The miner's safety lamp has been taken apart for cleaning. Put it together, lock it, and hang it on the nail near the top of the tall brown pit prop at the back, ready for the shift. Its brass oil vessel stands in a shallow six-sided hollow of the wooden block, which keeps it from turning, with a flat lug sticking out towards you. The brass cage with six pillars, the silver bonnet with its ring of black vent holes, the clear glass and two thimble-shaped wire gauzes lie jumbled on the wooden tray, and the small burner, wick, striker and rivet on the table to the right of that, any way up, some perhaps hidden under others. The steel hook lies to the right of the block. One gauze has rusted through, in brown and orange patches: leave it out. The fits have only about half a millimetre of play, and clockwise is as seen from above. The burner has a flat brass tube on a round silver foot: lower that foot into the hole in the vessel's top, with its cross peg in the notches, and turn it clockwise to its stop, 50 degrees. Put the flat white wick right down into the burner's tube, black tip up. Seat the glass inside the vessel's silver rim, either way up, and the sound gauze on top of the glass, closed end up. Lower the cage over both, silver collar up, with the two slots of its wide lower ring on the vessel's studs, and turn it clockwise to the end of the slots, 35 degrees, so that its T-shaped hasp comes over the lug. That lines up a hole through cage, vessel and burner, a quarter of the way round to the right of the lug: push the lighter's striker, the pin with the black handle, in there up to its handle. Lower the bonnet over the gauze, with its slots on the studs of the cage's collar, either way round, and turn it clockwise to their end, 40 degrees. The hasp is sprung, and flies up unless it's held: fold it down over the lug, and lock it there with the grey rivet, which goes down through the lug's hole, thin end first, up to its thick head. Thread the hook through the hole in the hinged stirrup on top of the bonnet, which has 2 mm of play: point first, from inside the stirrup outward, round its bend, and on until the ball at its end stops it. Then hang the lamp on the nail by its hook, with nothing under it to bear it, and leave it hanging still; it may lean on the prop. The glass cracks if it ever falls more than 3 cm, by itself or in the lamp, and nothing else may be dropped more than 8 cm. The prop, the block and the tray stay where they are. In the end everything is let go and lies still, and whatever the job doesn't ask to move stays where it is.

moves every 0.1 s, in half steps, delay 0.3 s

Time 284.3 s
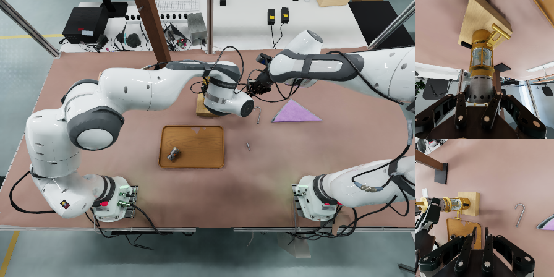C570 R549681373460591499591540501023e624568278 L497680394458550575413499452059e421597302

L498494492
L496494491
L496494491
L498494492
L498494492
L498494492
L498494492
L498494492
L498494495
L498492495
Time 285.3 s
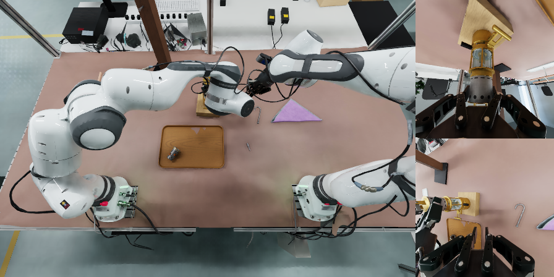C570 R549681373460591499591540501023e624568278 L497679394458550575413499451059e422598302

L497492496
L497492496
L499492497
L498494499
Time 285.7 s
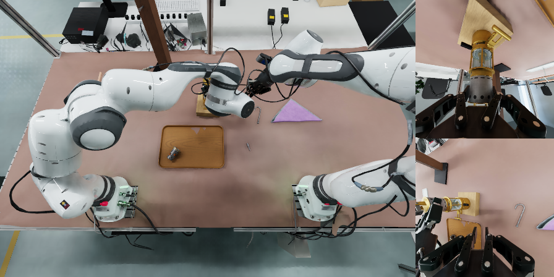C570 R549681373460591499591540501023e624568278 L497680394457550576413500451059e422598302

L498494499
L498494499
L497494501
L497496501
